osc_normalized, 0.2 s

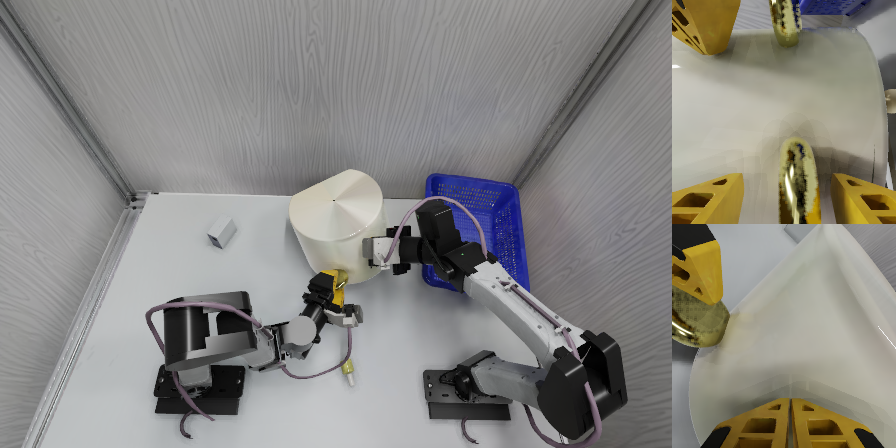R 267 -74 199, 31 75 -59, 85 6 52, 0. L 213 2 130, 88 -47 -7, -22 -29 -93, 44. Camera -103 18 930, 51 -1 -86, 2 -100 3

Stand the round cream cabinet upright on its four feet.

[0.000, 0.000, 0.000, 0.000, 0.000, 0.000, 1.00, 0.000, 0.000, 0.003, 0.000, 0.000, 0.000, 0.08]
